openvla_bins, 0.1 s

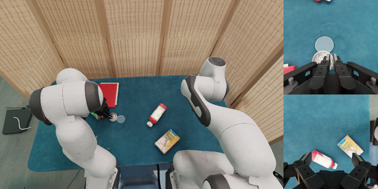R 288 47 956, -4 56 83, -10 82 -56, 85. L -219 150 1168, 55 53 65, -16 83 -54, 7. Camera 1134, 2 -56 -83

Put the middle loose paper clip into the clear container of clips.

128 128 128 128 128 128 255 129 127 130 128 128 128 1
